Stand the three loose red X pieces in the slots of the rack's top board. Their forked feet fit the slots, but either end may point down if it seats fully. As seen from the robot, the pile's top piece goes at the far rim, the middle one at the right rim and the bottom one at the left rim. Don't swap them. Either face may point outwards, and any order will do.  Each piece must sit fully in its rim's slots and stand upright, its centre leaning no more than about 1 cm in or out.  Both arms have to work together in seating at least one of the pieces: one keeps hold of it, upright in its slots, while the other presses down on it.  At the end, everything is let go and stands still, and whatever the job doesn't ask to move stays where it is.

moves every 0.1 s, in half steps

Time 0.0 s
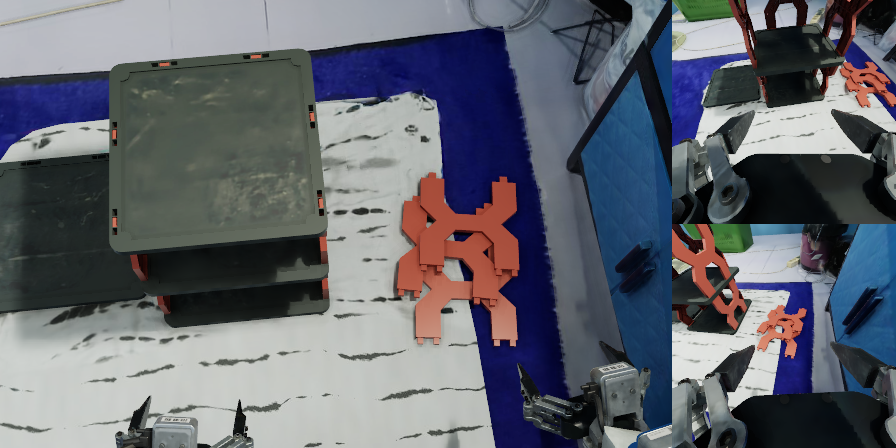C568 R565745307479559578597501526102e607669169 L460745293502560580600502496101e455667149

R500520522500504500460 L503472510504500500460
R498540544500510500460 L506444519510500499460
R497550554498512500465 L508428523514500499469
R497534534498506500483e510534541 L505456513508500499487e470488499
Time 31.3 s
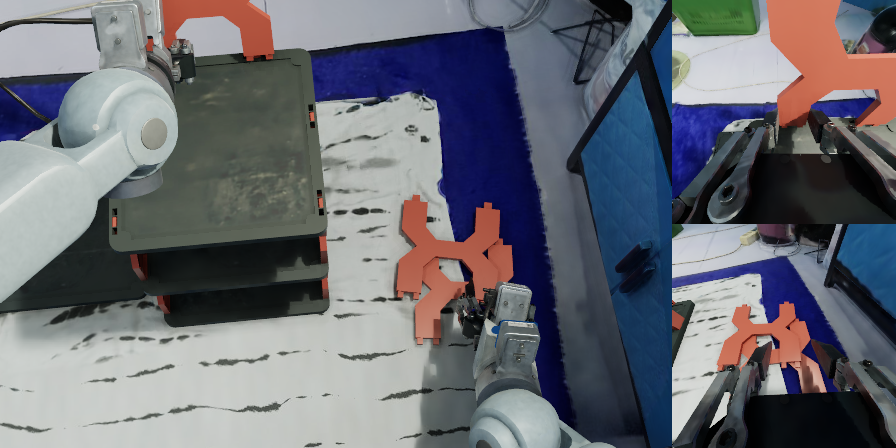C568 R555784341508563578599502488057e606698223 L450710390495571570600498509036e400637266

L488486515484498500490e514494522
L489490511
L496502500
L498504500
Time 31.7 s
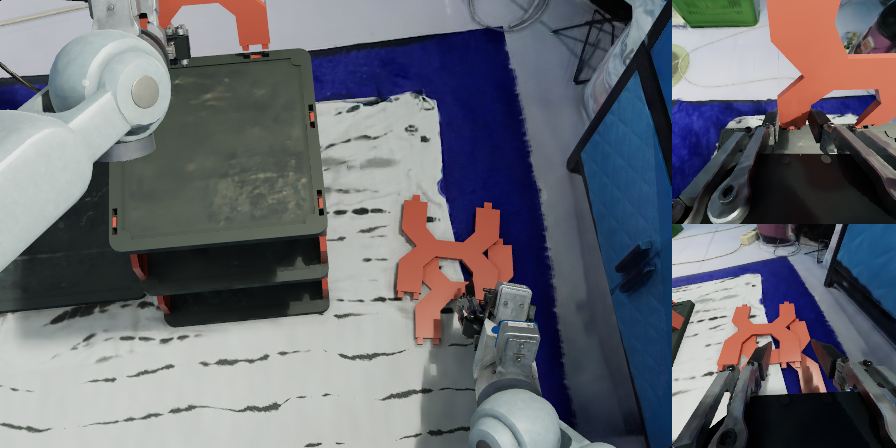C568 R555784341508563578599502488057e606698223 L448708391494574567600499510036e401636268

hold
hold
L500506498
L503510494
L505512494
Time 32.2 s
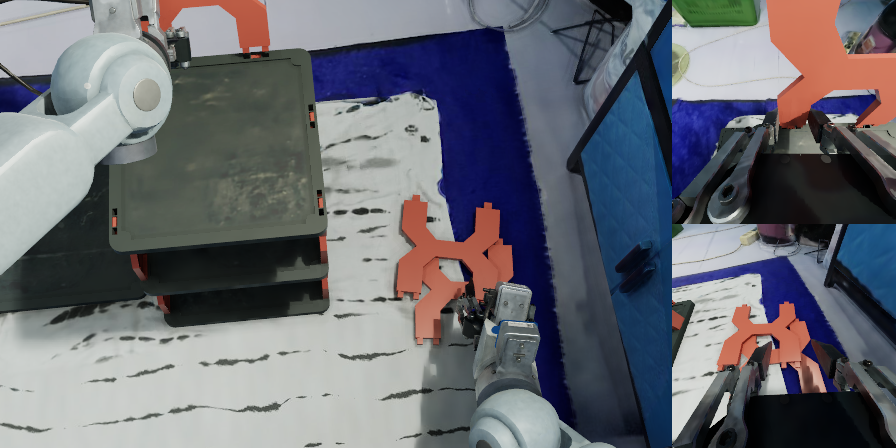C568 R555784341508563578599502488057e606698223 L449709391494574567599499510036e401636268

L505510494
L503510494
L502510496
L500510496
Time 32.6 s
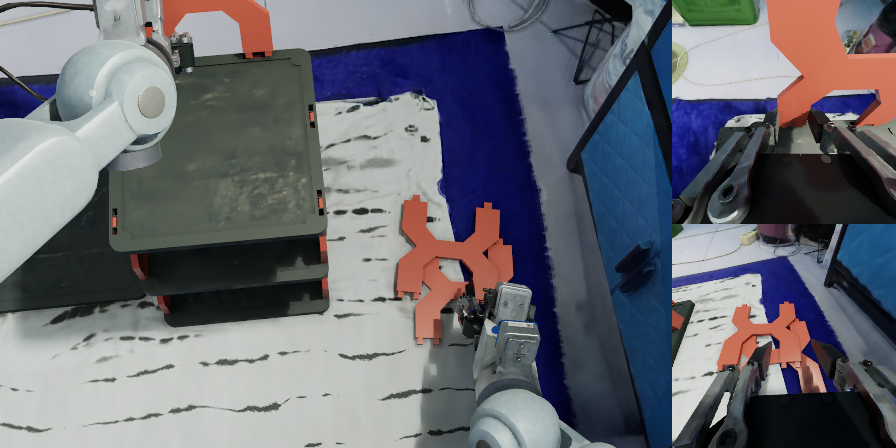C568 R555784341508563578599502488057e606698223 L449711390494574567599499510036e401637268

L498510496
L496508496
L494506497e498490500
L492506497e496490500
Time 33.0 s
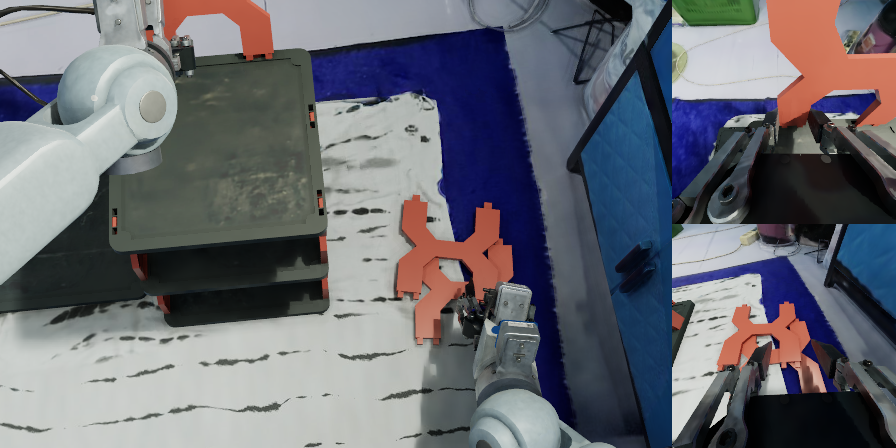C568 R555784341508563578599502488057e606698223 L449711390494573568600499510036e401636268

L490506497
L488506497
L492506497
L496506500
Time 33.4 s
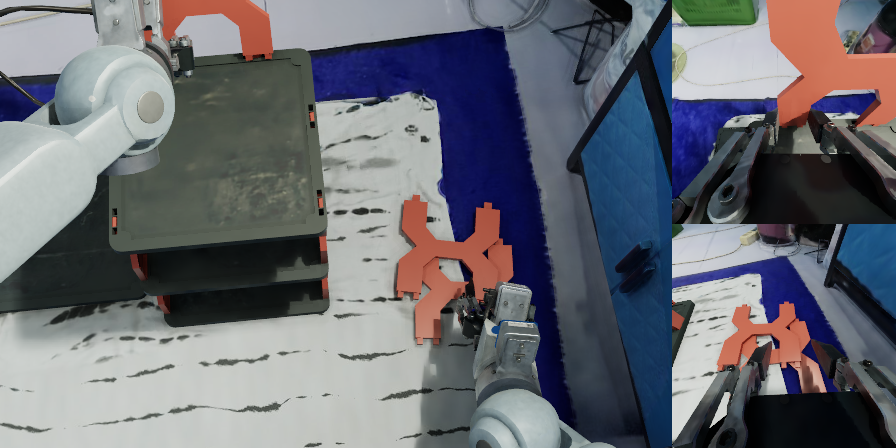C568 R555784341508563578599502488057e606698223 L449711390494573568600499510036e401636268

L498506500
L500508500
L498508500
L494508497500500500490
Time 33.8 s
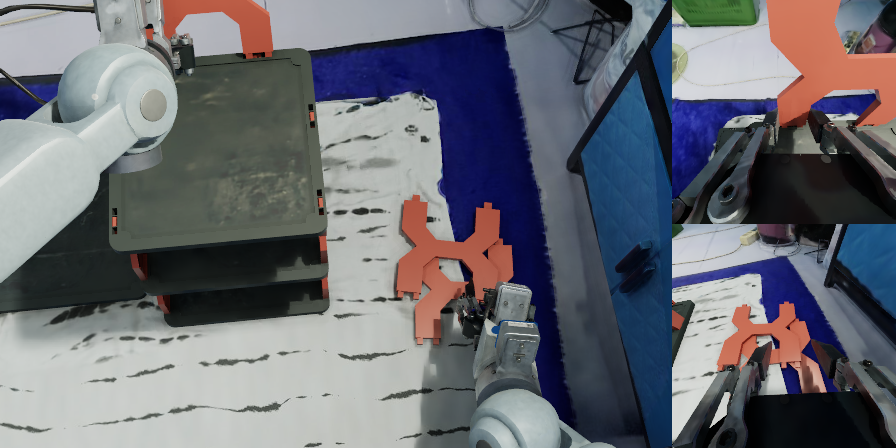C568 R555784341508563578599502488057e606698223 L449711391494573568600499510036e401636269

L494508497504500500490
L492508495508500503490
L497508492512500503490
L499508492514500501490
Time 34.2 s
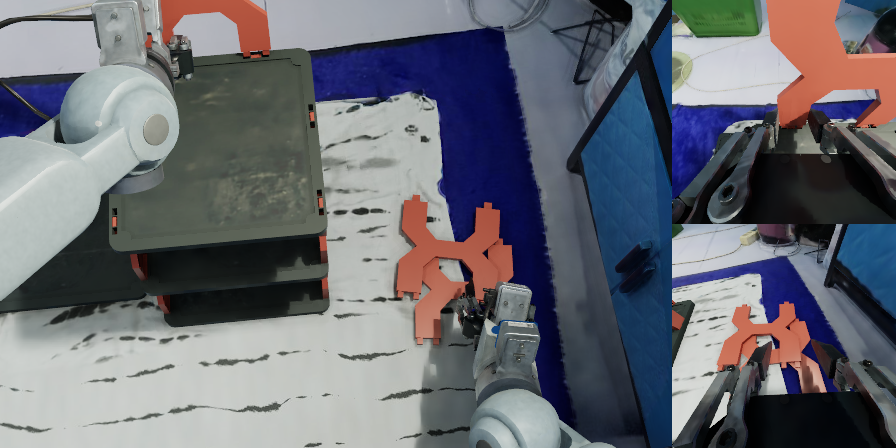C568 R555784341508563578599502488057e606698223 L448711391493567574599499510036e400637267

L501508490516500502490
L501510490518500502490
L503512488520502502490
L501512488520502504490
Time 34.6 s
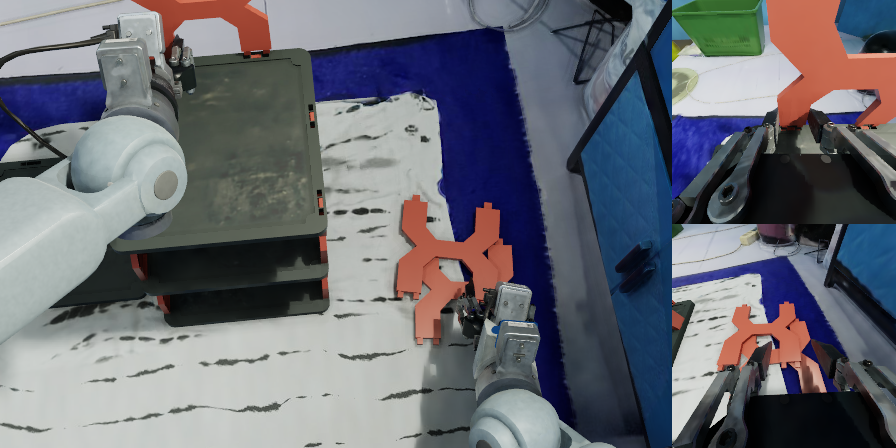C568 R555784341508563578599502488057e606698223 L449710391492554584600499510036e399640263

L499514486518500504490
L499516488516500502490
L499518488512500501490
L499520488508500501490
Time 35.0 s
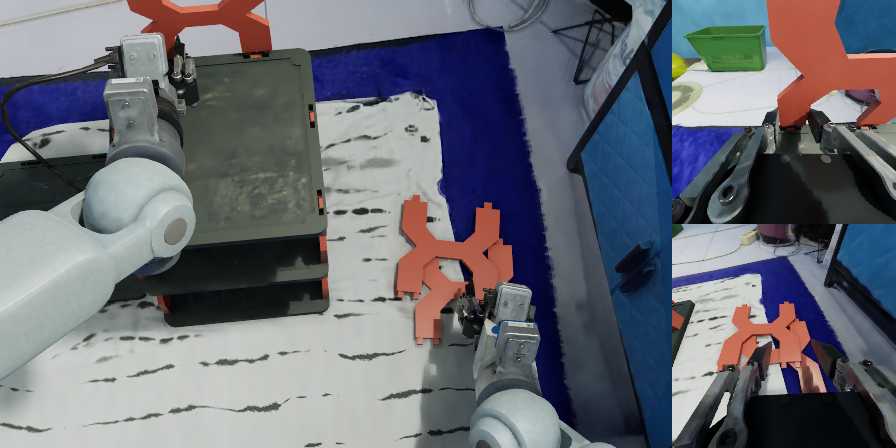C568 R555784341508563578599502488057e606698223 L449710390492542590600499510036e399643261

L499520488
L497520490
L499520490
L499520490
L497520490
L497520490
L499520490
L499520490
L497506492482500500490
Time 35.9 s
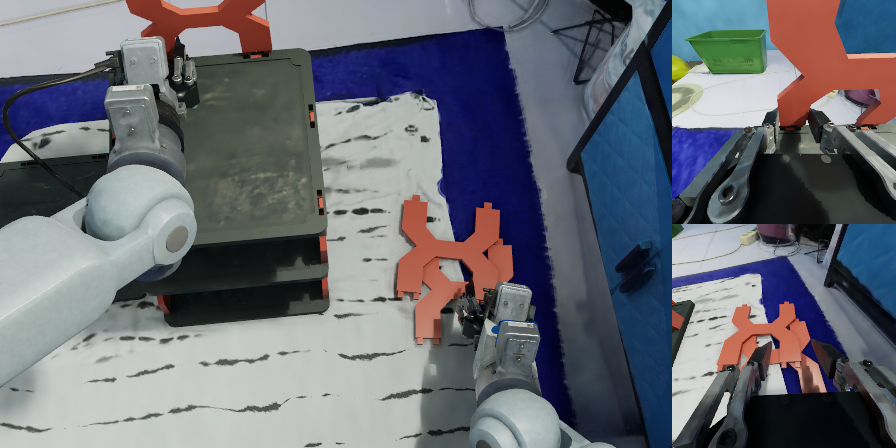C568 R555784341508563578599502488057e606698223 L449710390492543590600499510036e399643261

L496490496470500499490
L496488502466500497490
L495488510466500497490
L494486516466498497490
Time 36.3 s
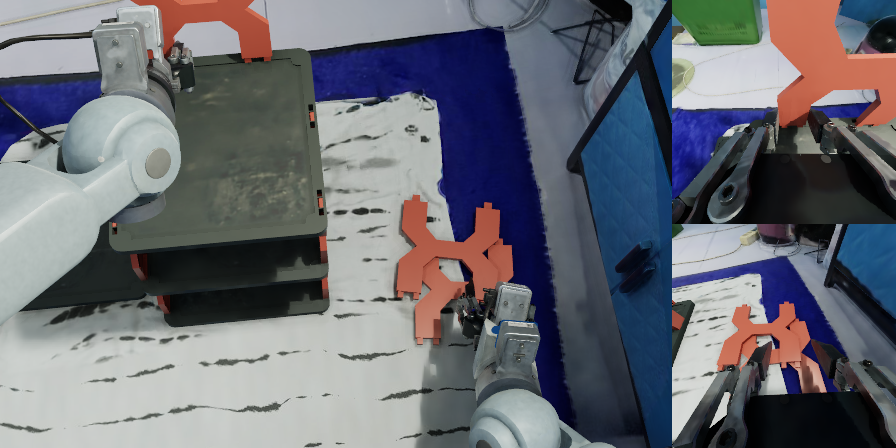C568 R555784341508563578599502488057e606698223 L449711389494566575600499509036e399638265

L494484519468498497490
L492484515484498498490
L489488511
L496502502
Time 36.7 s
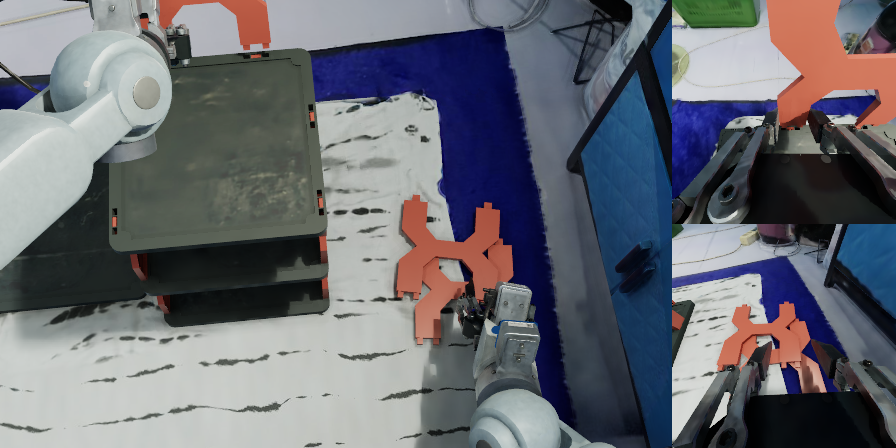C568 R555784341508563578599502488057e606698223 L449708392494573568599499510036e401635269

hold
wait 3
L500506496
L503510492
L503510492
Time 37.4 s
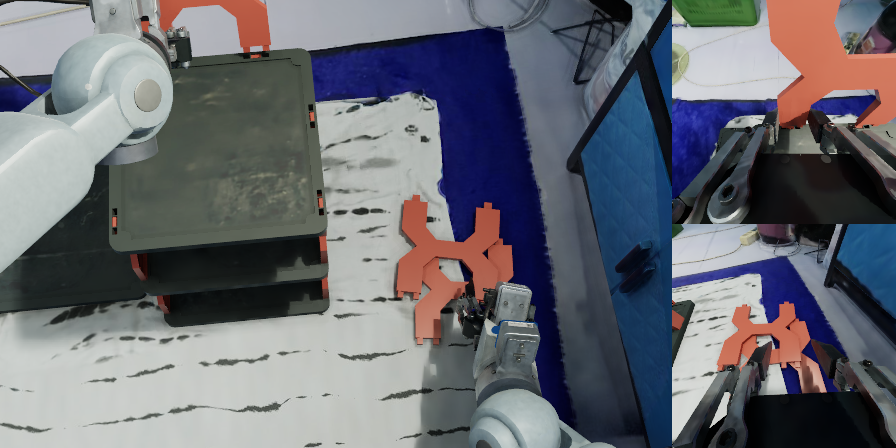C568 R555784341508563578599502488057e606698223 L449709391494573568599499510036e401635269

L501510494
L498508496
L498508496
L498508496
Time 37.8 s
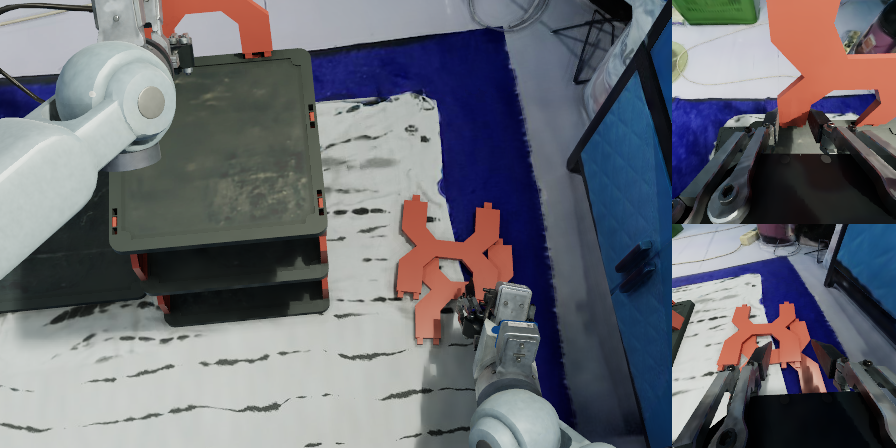C568 R555784341508563578599502488057e606698223 L449711390494574568599499511036e401636269

L496506498
L494506497
L492504497
L490504497
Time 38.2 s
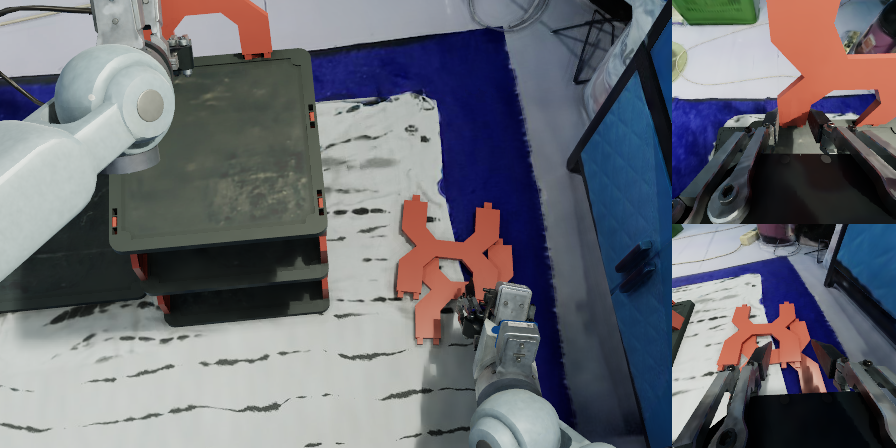C568 R555784341508563578599502488057e606698223 L449711390494573568599498510036e401636268

L490504497
L490504497
L492504497
L494504497
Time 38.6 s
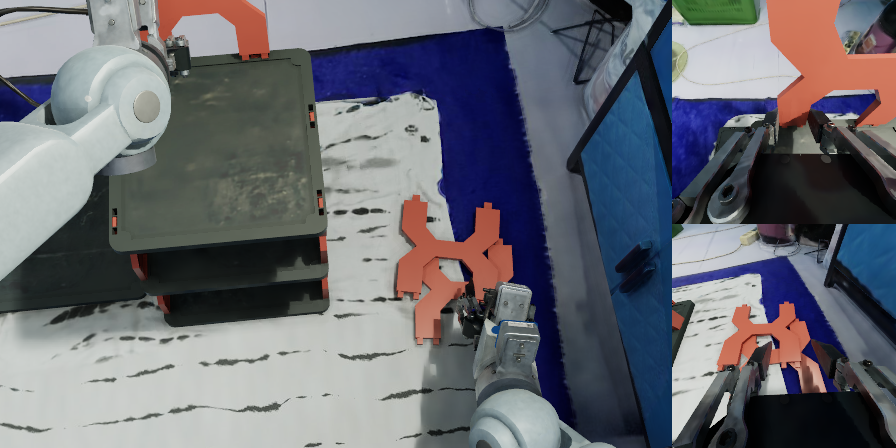C568 R555784341508563578599502488057e606698223 L448711390494573568599498510036e401636268

L496504498
L496504498
L496504498
L496502498
L496502498
L496502500
L496502500
L496502500
L496502500
L496502500
L496502498
L498502500
L500504502
L500504502
L500504502502500502490
L502504500506500503490
L504502498508500501490
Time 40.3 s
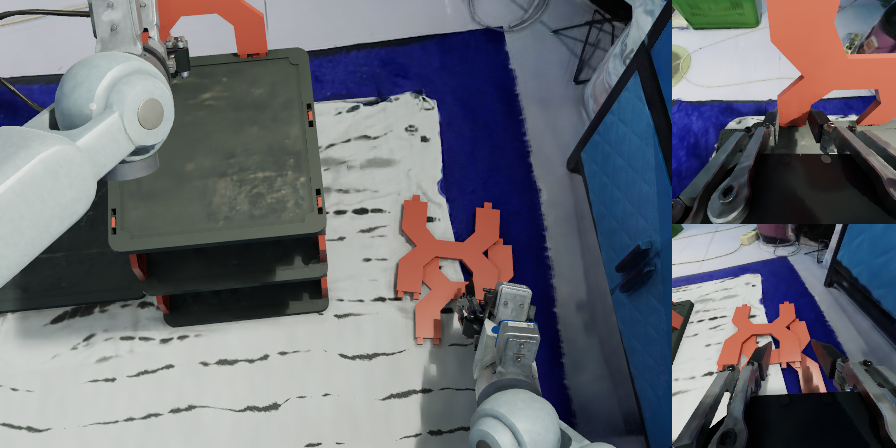C568 R555784341508563578599502488057e606698223 L447712391493571570599500511036e401637268

L506500497510502501490
L506500497512502501490
L506500497508500501490
L506502499
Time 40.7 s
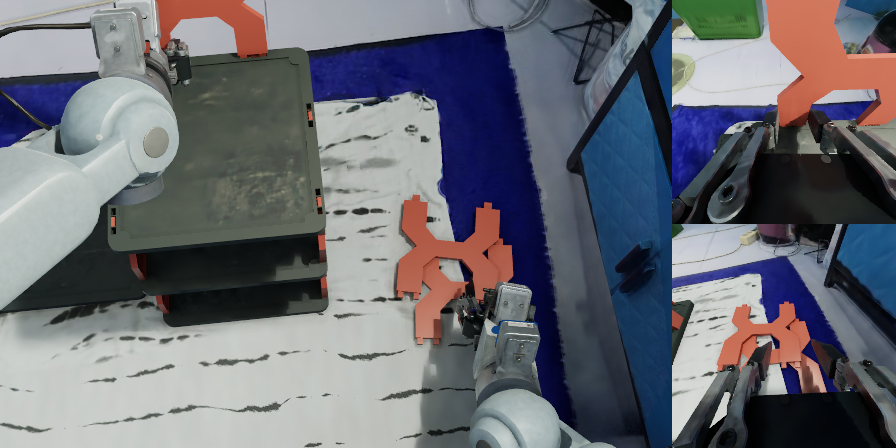C568 R555784341508563578599502488057e606698223 L447712391492566574599500511036e400638266

L506500499
L506500499
L506500499
L506500499
L506500499
L504502500
L504502500
L504500500
L504500500
L504500500
L504500500
L504500500
L504500500
L504500500
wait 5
L500500498510500501490
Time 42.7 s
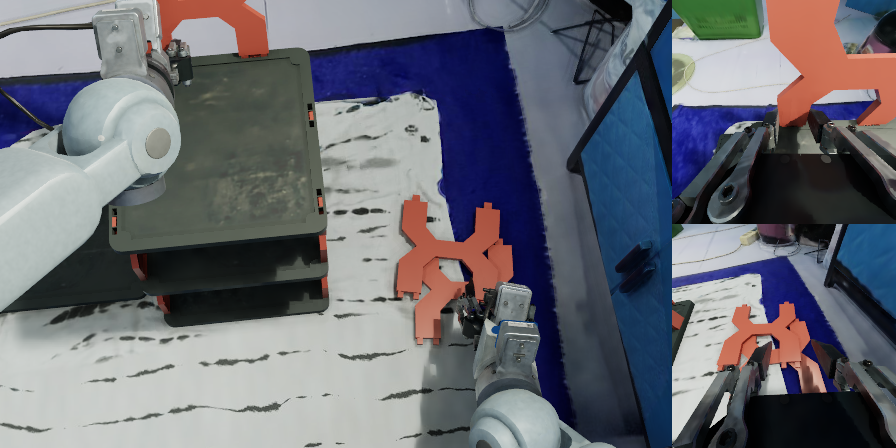C568 R555784341508563578599502488057e606698223 L448712391492565575599500511035e400638266

L500500496520500502490
L497502492524500502490
L497502492524500502490
L497502492520500502490
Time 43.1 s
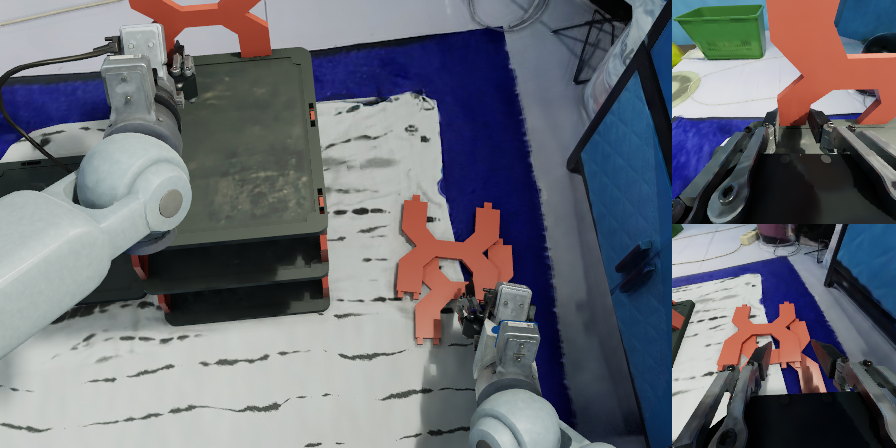C568 R555784341508563578599502488057e606698223 L449712390492552585600500510035e399641262

L497504492518500502490
L494502495516500502490
L494504495512498501490
L492502497
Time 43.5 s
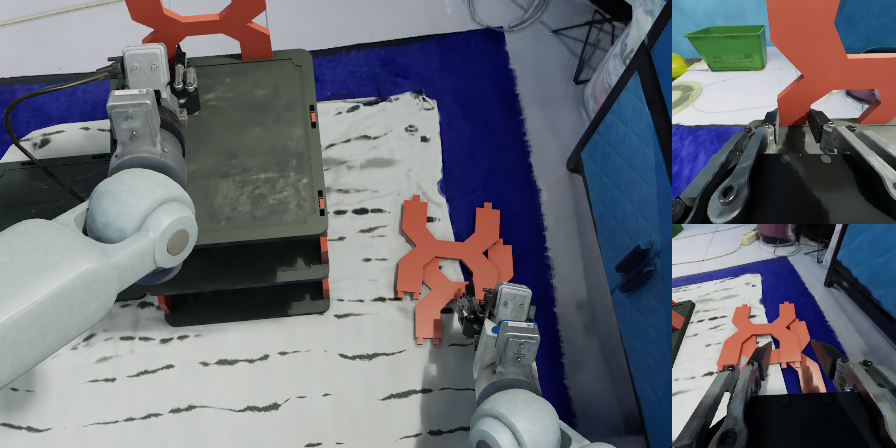C568 R555784341508563578599502488057e606698223 L449712389492543590600499510035e399644261

L492502497
L494502499
L494502499
L494502499
L494502499
L494502499
L494502499
L494502499
L494502499
R499520510506500499500 L494502499500500500523
R498534520510498499500 L496502500500500500523
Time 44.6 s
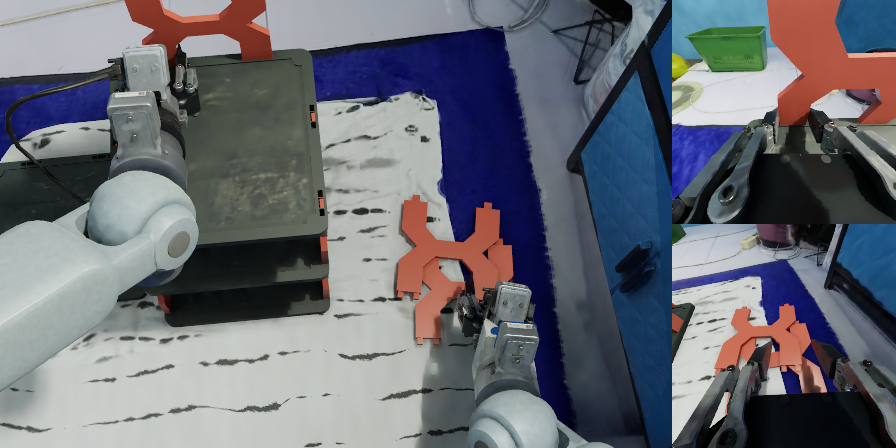C568 R555785342508560580599502488057e605699224 L449713389491543590600499510044e399644261

R496542516508498499500 L496500500500500500521
R501524510 L500492502500500500507
R498522504 L500490504
R497520506 L499486506
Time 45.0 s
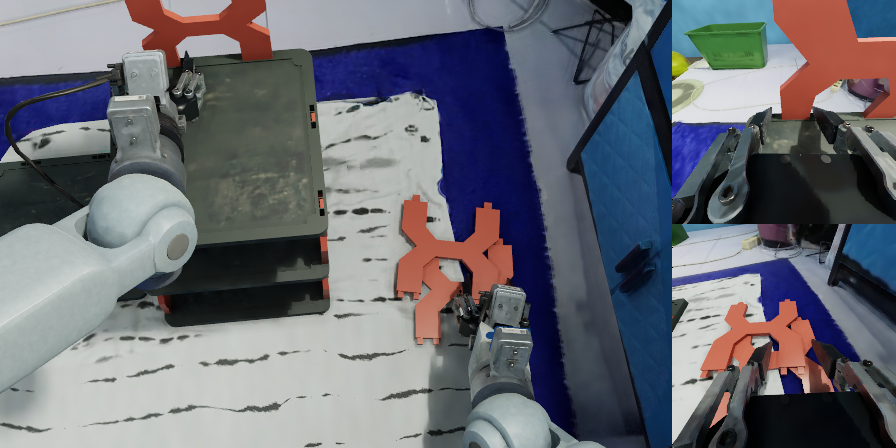C568 R555791344508558581599502489057e602700226 L448715388491544589599500510057e399644260

R496518504 L499486506
R498512502e504500517 L502482500
R496506502e508498517 L503480494
R500504502 L505480492
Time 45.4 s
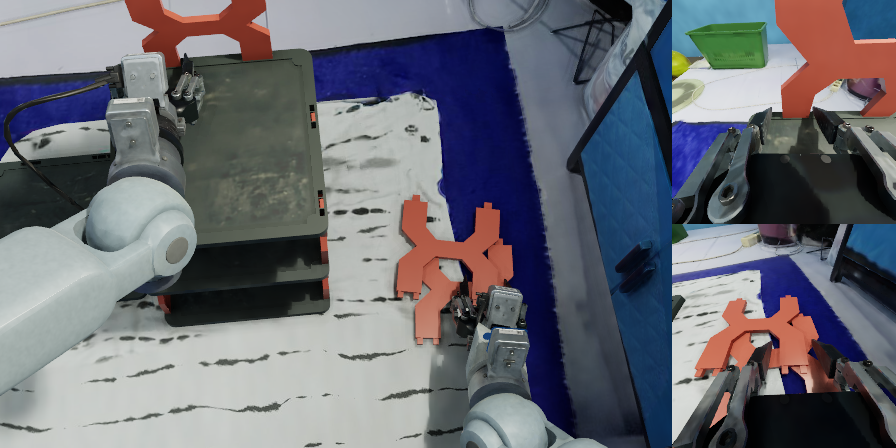C568 R555793345508558581599502489057e601700229 L448714386491544589599500510057e398644260

R500506502 L505480492
R500506500 L505480492
R496504500 L502482496
R494502499 L502484500
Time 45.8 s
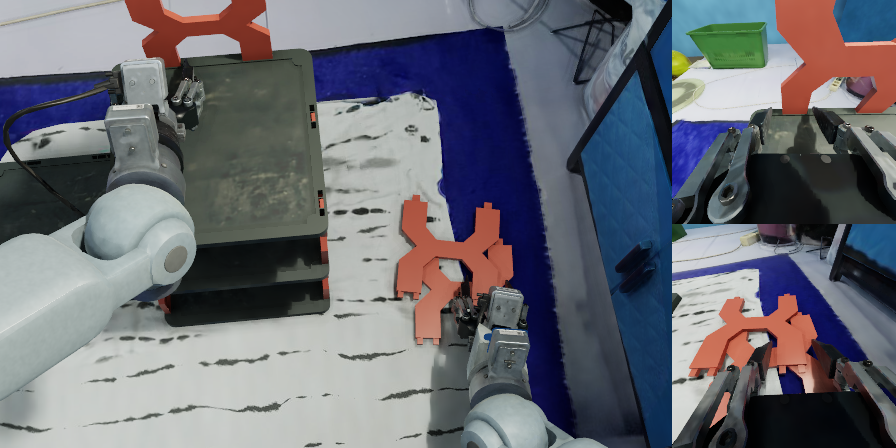C568 R555794345508558581599501489057e601700229 L448713384491544589599500510057e397643258

R496500502 L502486504
R496498502 L501486506
R496498502 L501486506
L501486506
L501486506
L502488504
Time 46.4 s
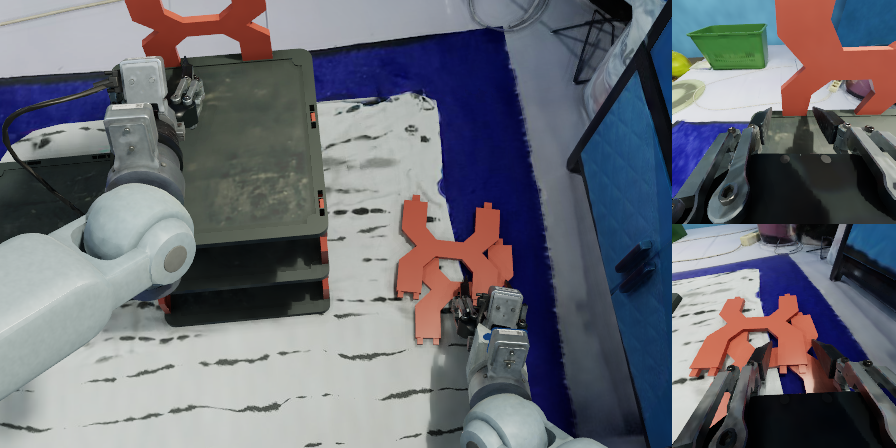C568 R555794345508558581599502489057e601700229 L448712385491544590599500510057e397643258

L502492502
L502496502
L500496502
L500496502
L500496502
L500496502
L500496502
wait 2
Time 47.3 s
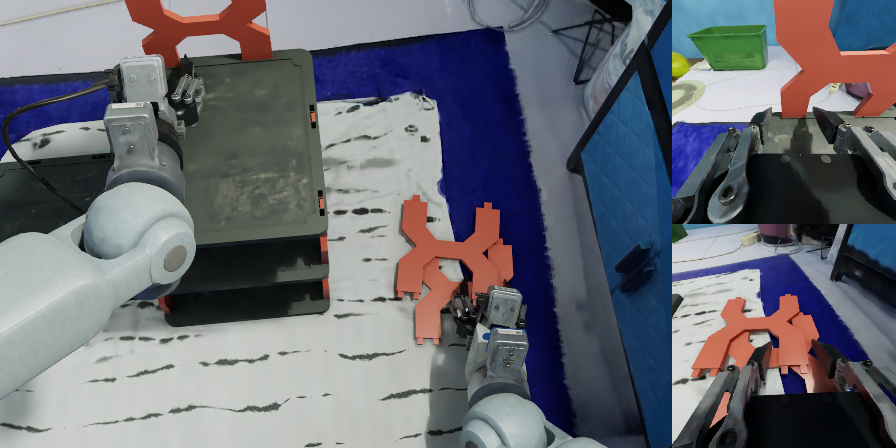C568 R555794345508558581599502489057e601700229 L449711385491543590599500510057e397643258

R500500500500500500460
R500500500500500500460
R500500500500500500460
R500500500500500500465
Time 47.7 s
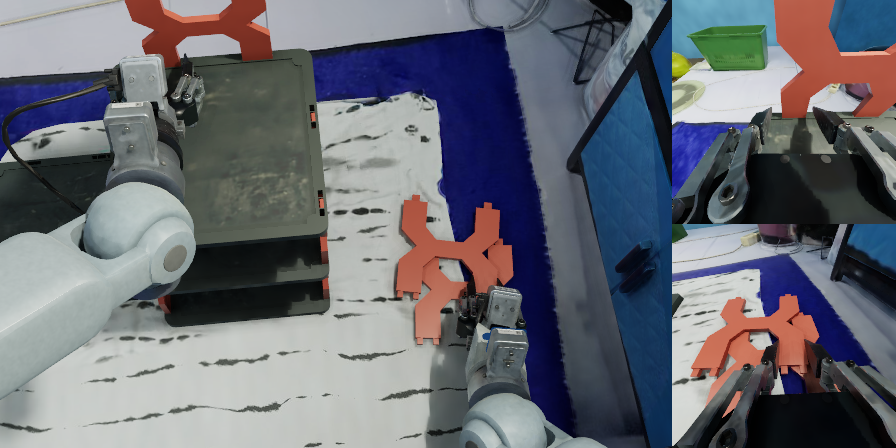C568 R555794345508558581599502489036e601700229 L449711385491543590599500510057e397643258

R500500500500500500465
R500500500500500500465
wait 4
R499474494504498500490 L505488472
R497446488506494501490 L507474446498502498500
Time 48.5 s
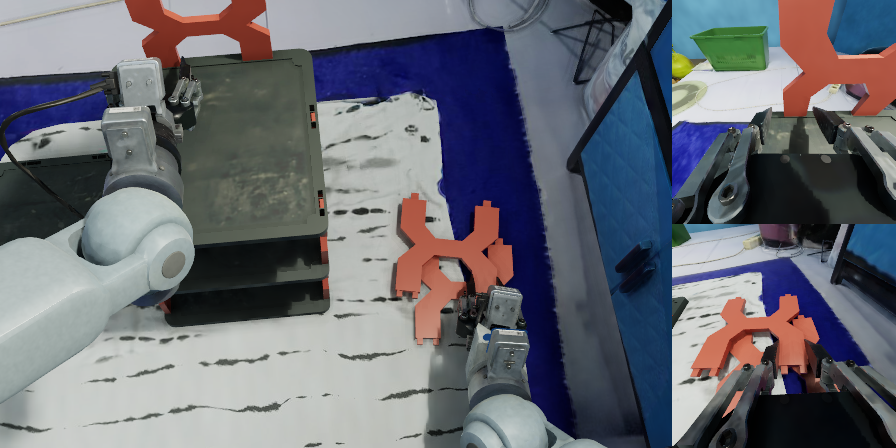C568 R554791344507556582599502490036e603700228 L448709382491543590599500510057e396642256

R498434484508492501490 L515470433498504496500
R497454490506496501490 L513482455
R494456483510494503490 L519488454495508491500
R495446473514488501490 L516486439491510487500
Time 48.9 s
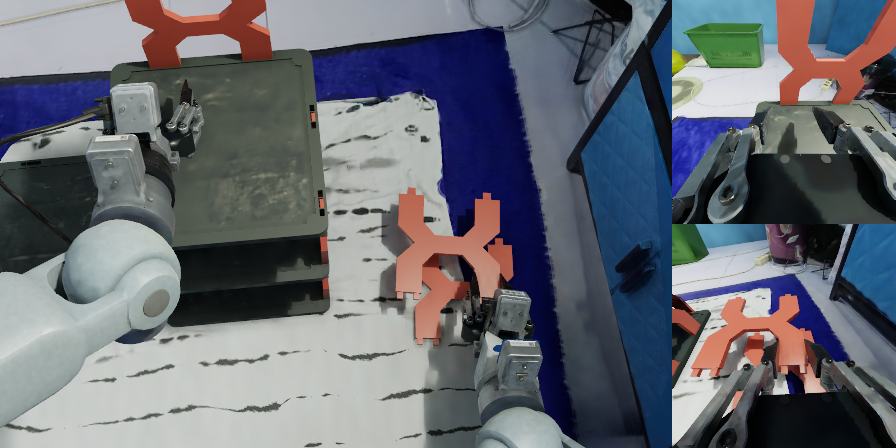C568 R553780341502551586600504496036e610697224 L450705371496545589600495507057e391638248

R497440466516486502490 L513478429491510487500e471480429
R494460477510490501490 L519484454497508490500e485492452
R494460477510490501490 L517492451495508487500
R493446473516488502490 L519492436489512485500
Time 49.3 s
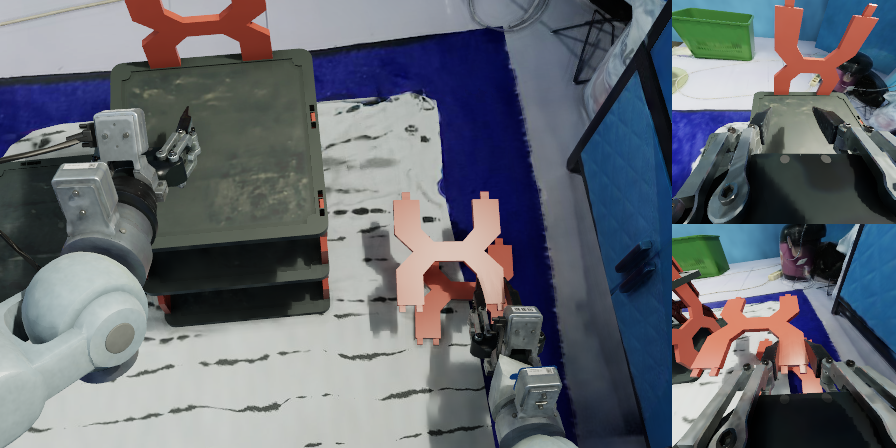C568 R552770336494542590600505504036e617692219 L453701360506549587599486500057e387634237

R495440465518486502490 L515486427490512483500
R494462475510490501490 L515488453493508489500
R496462478510490501490e521482476 L515494453493508489500
R493446473516488502490e525476472 L518492438492512483500
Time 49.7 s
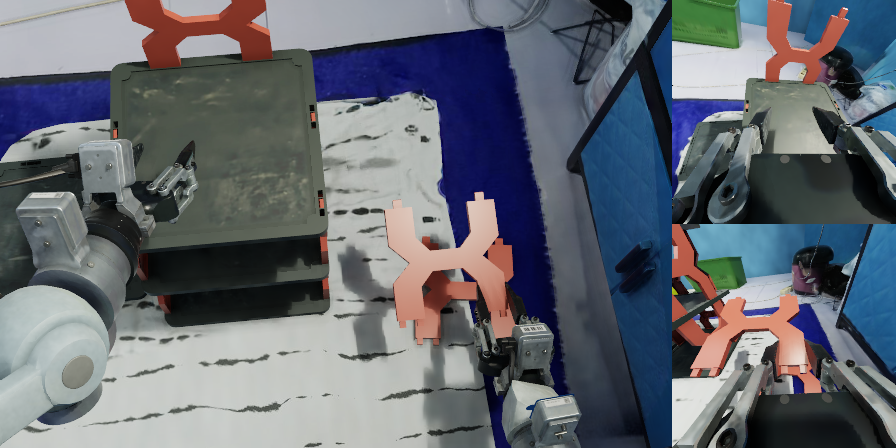C568 R550760331486533593599505513036e623688215 L456698348518552584597476494057e384627225

R497442466518488502490 L513492427490514483500
R498462478512490501490 L509498451493508489500
R496462478510490503490 L509504451493508489500
R495446471516488502490 L515508433489512485500
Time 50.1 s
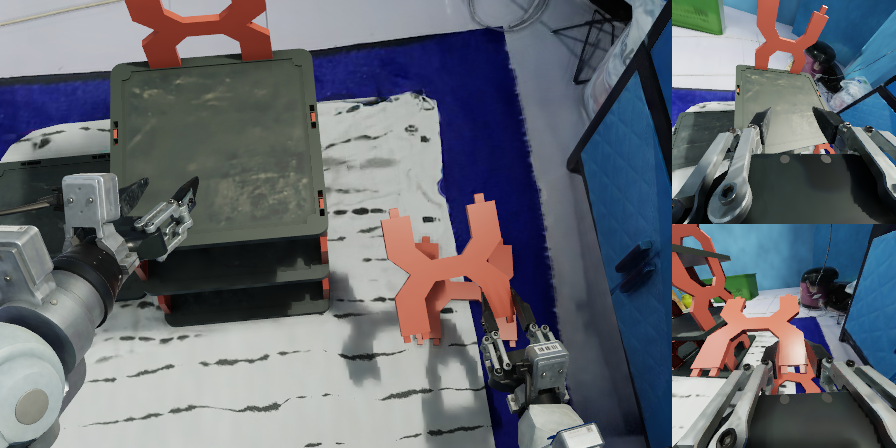C568 R550749326478522595598504522036e629683212 L458697337530553579593466487057e383621214

R493440465518486502490 L508510422487510485500
R496466476510490501490 L507508448493506489500
R494464477510490501490e512482481 L509512447493508489500
R487448473516486502490e514480477 L511514433491510487500
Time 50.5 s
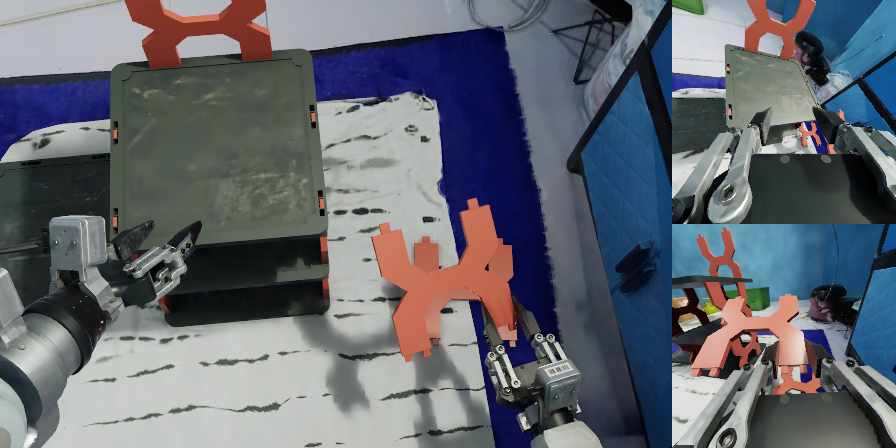C568 R547740320469513594595503531036e633679210 L459697325540554574589457483057e384615204

R491444469516486502490 L506518424489510487500
R496464481510490501490 L507514448491508489500
R484468482510488503490 L503518450493506491500
R468460477512484503490 L504520436491508487500e508464483
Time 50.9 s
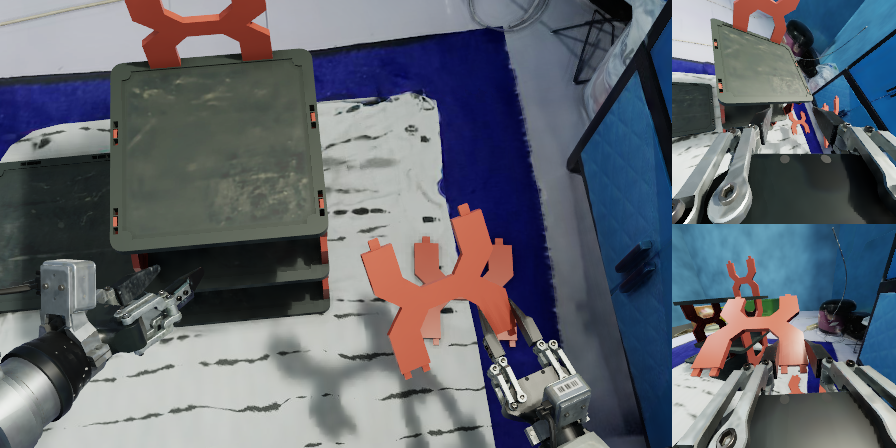C568 R544731316460504592592501540036e636675209 L461699313550553569583449479057e386610197

R463458472512482503490e505492490 L502528424489510487500e510458483
R476472481508488503490e499496486 L499520450493506491500
R471478489506488503490 L497520451493506491500
R451474487508484503490 L502520436491508487500
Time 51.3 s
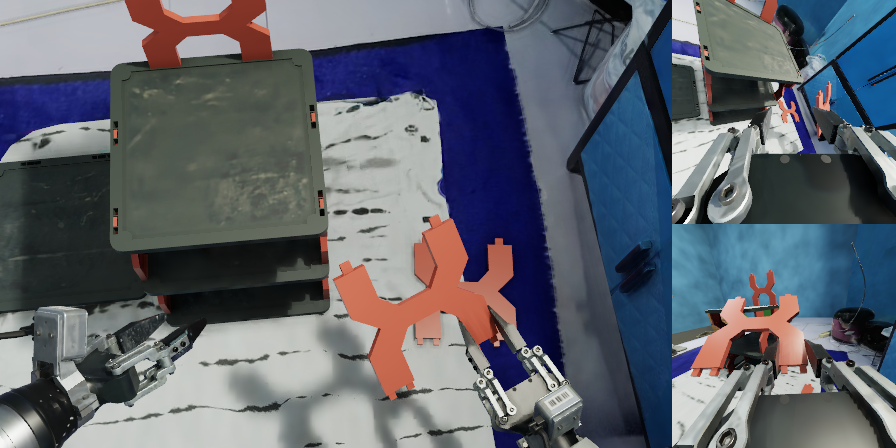C568 R537726312450498587587501550036e636675208 L462701302559552563577441476057e388604194

R439470484510480505490 L500528426489508487500
R461482490506486503490 L499522450493506493500
R461488492504488502490 L499522452493506493500
R445486490504484504490e484518502 L502520436493508487500
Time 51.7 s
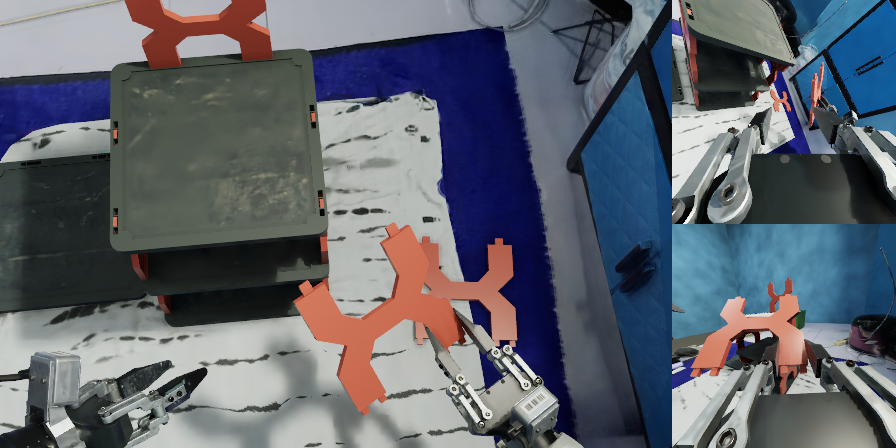C568 R526721309441493580580501560036e635677210 L463704290566549557571434474057e388601193

R435484489503482506490e478522504 L500528426489508487500
R462492496502490502490 L497522449491504493500
R458496498500490504490 L496512479
R440494496497486510490 L499506494
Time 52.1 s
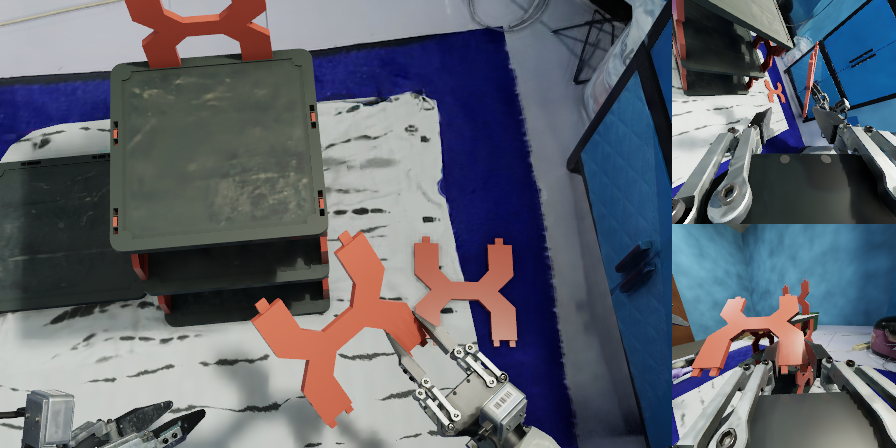C568 R515719308433490574574504567036e631681212 L463707283570548553567430475057e389600193

R430492497497484512490 L498504496
R432500501495486512490e459534508 L498504496
R431506503491488513490e451538503 L498504496
R439506506491492513490 L498504496
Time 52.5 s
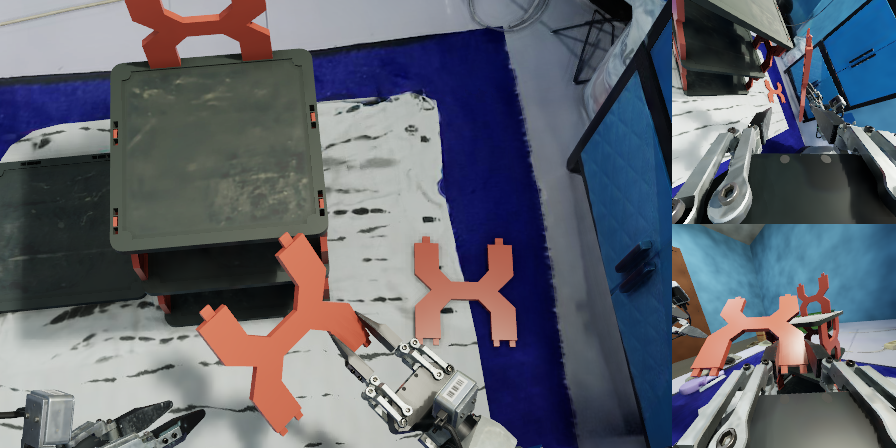C568 R500718308428487568566515574036e624688214 L463707283570548553567430475057e389600193

R463506506495494508490 L498504496
R468508503493496505490 L500504496
R469510505493496507490e468518495
R466504501493494507490e465518490
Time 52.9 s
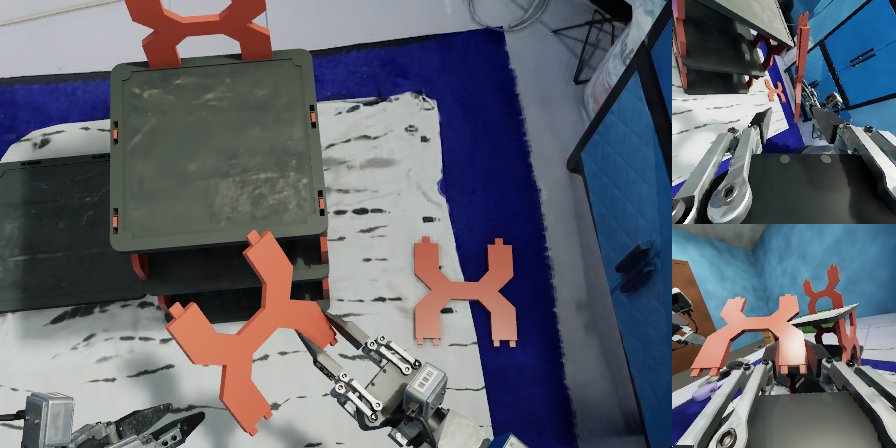C568 R492719308425485565562522576036e618692216 L463707282570548553567430476057e389599193

R479510506494498503490
R483508504496500504490
R486506503498498504490
R488504503498498504490
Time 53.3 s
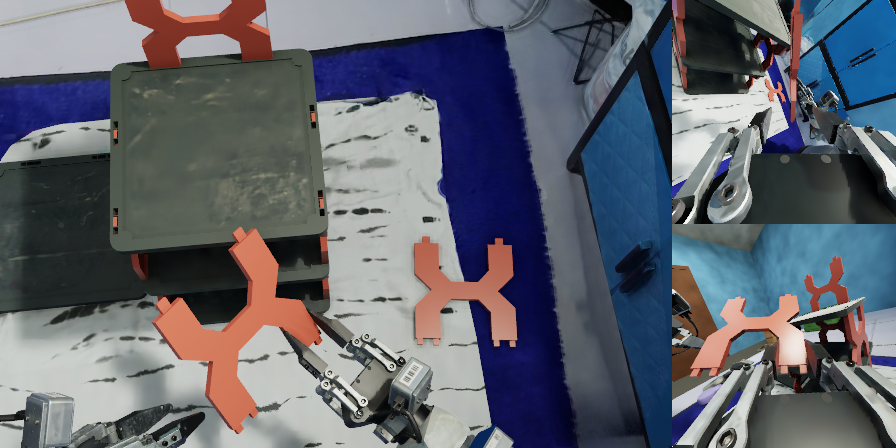C568 R489720309425485565560526576036e614694215 L463707282570548553567430476057e389599193

R488504503498498504490e478508484
R486504501e474508479
R492508503496500502490
R498508502
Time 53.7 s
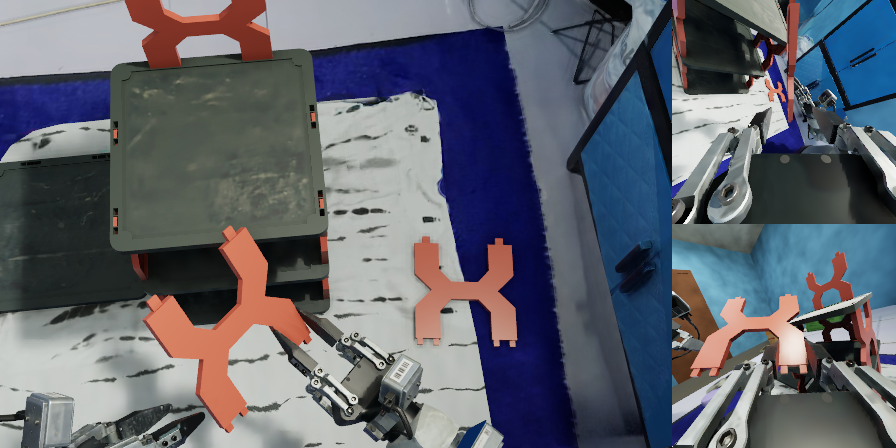C568 R486720309425484564558529576036e610695214 L463708282570548553567430476057e389599193

hold
hold
hold
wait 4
L515512512500500500467
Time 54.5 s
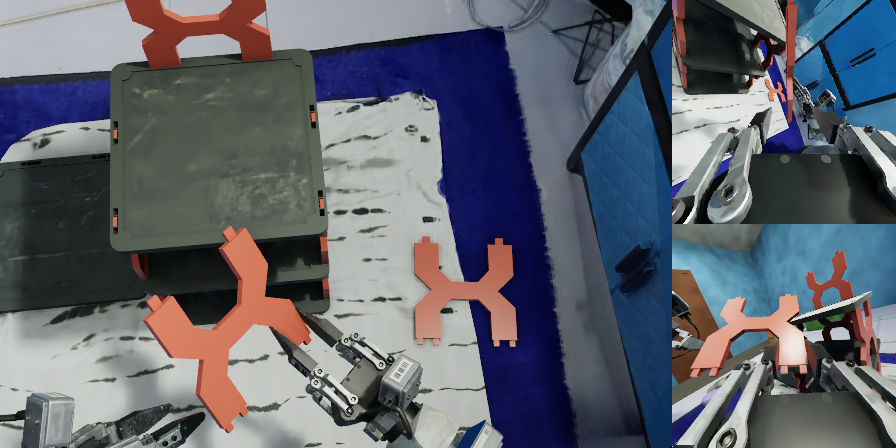C568 R486720309425485564558529576036e610695214 L463708282570549553567430476053e389600194

L526520519500500500467
L528518517500500498476
L515510510500500500492
L511508509
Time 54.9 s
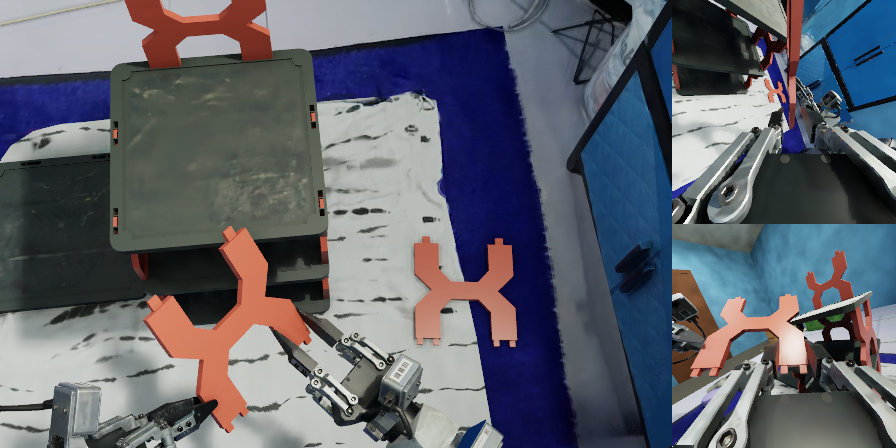C568 R486720309425485564558529576036e610695214 L468712285570549553567430476025e387605198

L515508512
L517506512
L513506509
L509506509
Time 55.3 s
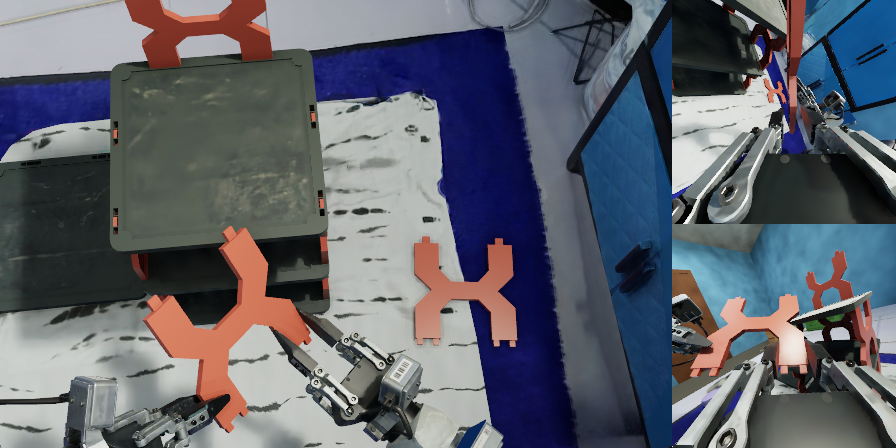C568 R486720309425485564558529576036e610695214 L471714287570549552567430475024e386608200

L509506509
L509506509
L507504507
L504502504
